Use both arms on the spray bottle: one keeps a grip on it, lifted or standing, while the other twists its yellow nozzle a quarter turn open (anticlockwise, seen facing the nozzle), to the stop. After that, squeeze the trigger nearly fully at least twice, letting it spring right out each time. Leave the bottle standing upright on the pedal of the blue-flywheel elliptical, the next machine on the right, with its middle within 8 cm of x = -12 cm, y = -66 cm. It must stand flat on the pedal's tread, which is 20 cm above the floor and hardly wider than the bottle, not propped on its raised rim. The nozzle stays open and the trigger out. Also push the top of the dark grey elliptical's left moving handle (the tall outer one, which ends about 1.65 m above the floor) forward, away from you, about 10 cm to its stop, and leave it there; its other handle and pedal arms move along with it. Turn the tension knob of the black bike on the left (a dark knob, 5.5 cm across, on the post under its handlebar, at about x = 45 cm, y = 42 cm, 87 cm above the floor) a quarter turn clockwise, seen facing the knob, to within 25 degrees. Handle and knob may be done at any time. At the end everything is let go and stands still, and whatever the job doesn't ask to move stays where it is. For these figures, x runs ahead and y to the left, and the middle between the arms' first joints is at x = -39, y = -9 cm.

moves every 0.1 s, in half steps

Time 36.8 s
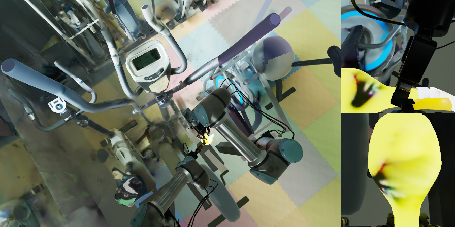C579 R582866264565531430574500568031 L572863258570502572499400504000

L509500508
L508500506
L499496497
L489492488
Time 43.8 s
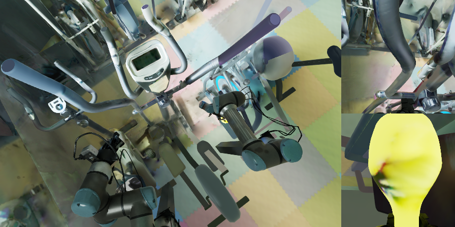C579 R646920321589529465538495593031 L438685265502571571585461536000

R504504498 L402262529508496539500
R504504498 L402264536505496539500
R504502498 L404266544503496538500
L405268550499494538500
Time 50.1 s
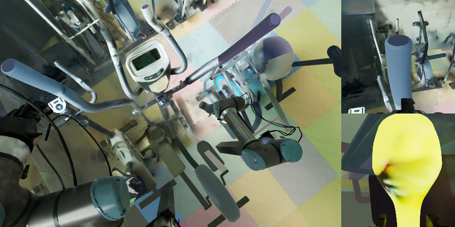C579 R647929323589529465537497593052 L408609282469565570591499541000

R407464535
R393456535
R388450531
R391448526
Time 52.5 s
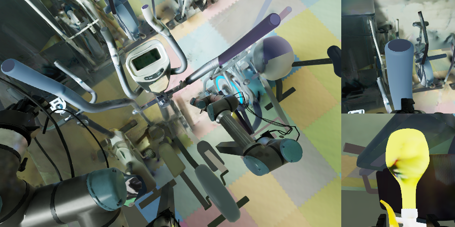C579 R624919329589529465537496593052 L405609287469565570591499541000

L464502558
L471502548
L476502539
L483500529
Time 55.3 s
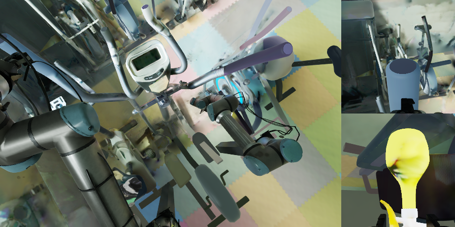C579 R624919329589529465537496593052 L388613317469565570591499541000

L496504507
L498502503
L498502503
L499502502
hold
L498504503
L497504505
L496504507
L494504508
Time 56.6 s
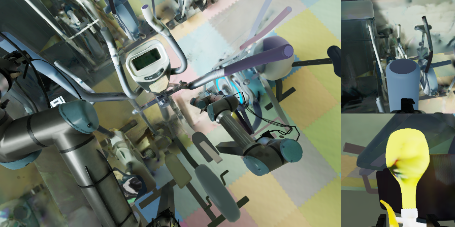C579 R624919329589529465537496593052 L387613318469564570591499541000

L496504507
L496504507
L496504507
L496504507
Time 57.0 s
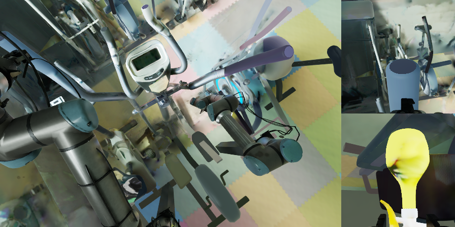C579 R624919329589529465537496593052 L386613319469564570591499541000

L497504505
L498504503
L498504503
L498504503
L498504503
L498504503
L500500500
hold
L501500498
L502500497
hold
L509500482
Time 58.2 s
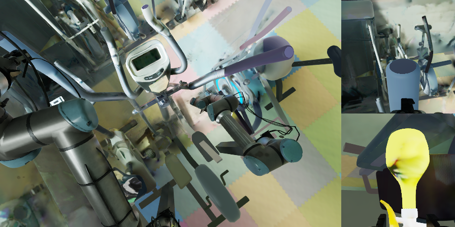C579 R624919329589529465537496593052 L386613319469565570591499541000

L519498467
L536494438
L550492413
L561490397
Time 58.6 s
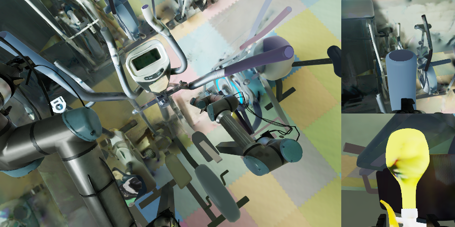C579 R624919329589529465537496593052 L390613313469565570591499541000

L565490387
L560492398
L551494412
L535496439
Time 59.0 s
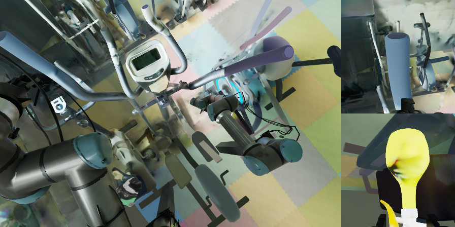C579 R624919329589529465537496593052 L397612301469565570591499541000

L523496462
L514498478
L508498488
L504498493
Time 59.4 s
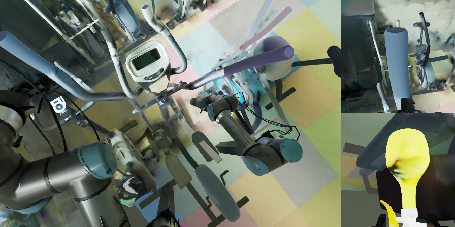C579 R624919329589529465537496593052 L399612297469565570591499541000

L502498497
hold
hold
hold
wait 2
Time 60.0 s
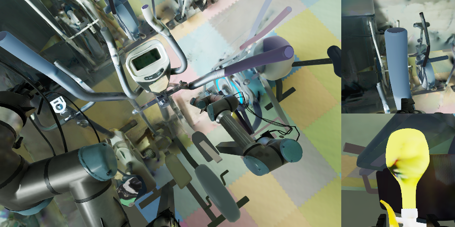C579 R624919329589529465537496593052 L399612297469565570591499541000

L499500502500500500540
L500500500500500500540
L500500500500500500540
L500500500500500500540
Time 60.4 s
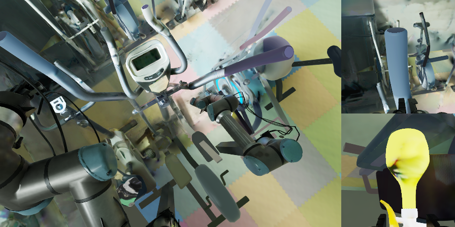C579 R624919329589529465537496593052 L399612297469565570591499541007

L500500500500500500540
L500500500500500500530
L500500500500500500515
L500500500500500500512
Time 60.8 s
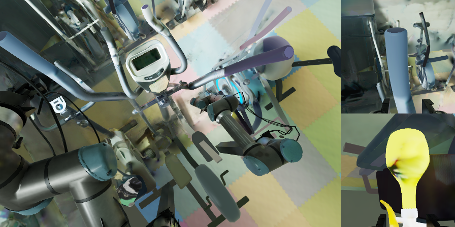C579 R624919329589529465537496593052 L399612297469565570591499541046

L500500500500500500509
hold
hold
hold
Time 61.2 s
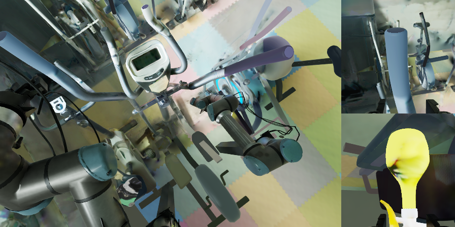C579 R624919329589529465537496593052 L399612297469565570591499541052

hold
hold
hold
hold
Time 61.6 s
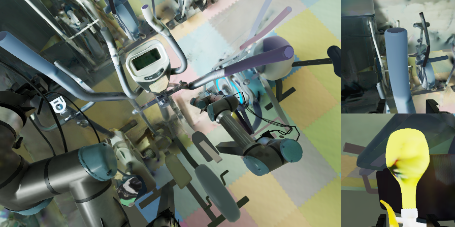C579 R624919329589529465537496593052 L399612297469565570591499541052

hold
hold
hold
hold
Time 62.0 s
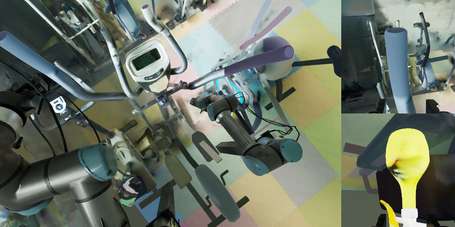C579 R624919329589529465537496593052 L399612297469565570591499541052

hold
hold
hold
hold
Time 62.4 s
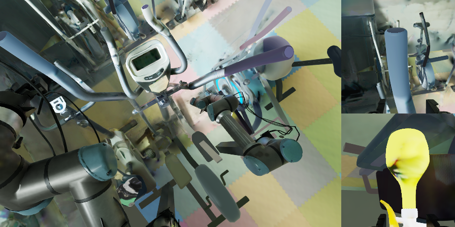C579 R624919329589529465537496593052 L399612297469565570591499541052

done
